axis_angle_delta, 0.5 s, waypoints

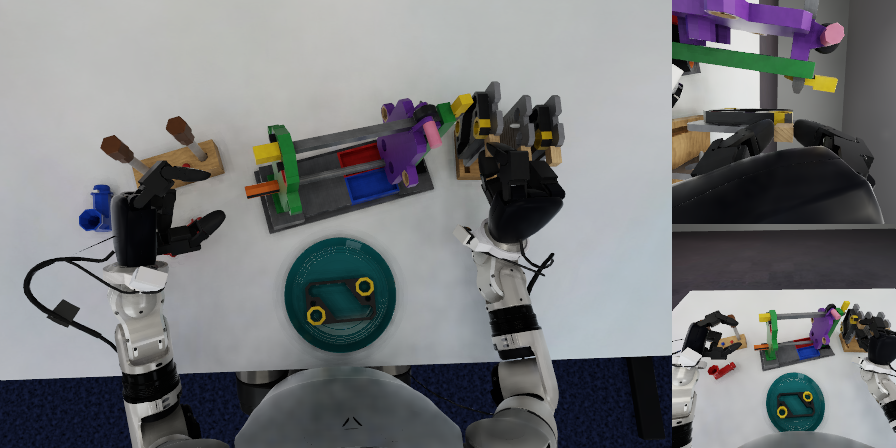R 361 -209 155, 97 24 -10, 10 2 100, 17, tips -11 70 123, -12 95 121, -48 41 56. L 296 163 189, 45 -84 -30, 74 17 65, 44, tips 11 50 125, 12 103 132, 47 35 55. Camera 155 15 692, 20 -1 -98, -3 -100 1

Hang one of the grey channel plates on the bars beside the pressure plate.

right position: 0.0 0.0 0.2; rotation: 0.98 -0.16 -0.08 1.4; gripper: 0.0; thumb: 0.0 0.0 0.0; index: 0.0 0.1 0.0
left position: 0.0 0.0 0.0; rotation: 0.40 0.91 -0.09 0.2; gripper: 4.9; thumb: 0.0 0.0 0.0; index: 0.0 -0.2 0.0
